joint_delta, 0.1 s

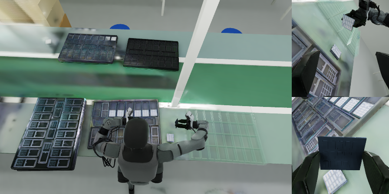R joints -65 -84 94 36 96 -7 90, 244 -242 116, 18 88 -44, 74 -42 -53, 51. L joints -31 43 -6 -18 -98 64 -12, 227 2 152, 15 -97 -16, -60 -22 77, 76. Camera -168 -34 1167, 50 2 -87, 7 -100 2

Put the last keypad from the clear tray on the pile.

R648476393353661502436494 L402377387657620471366499
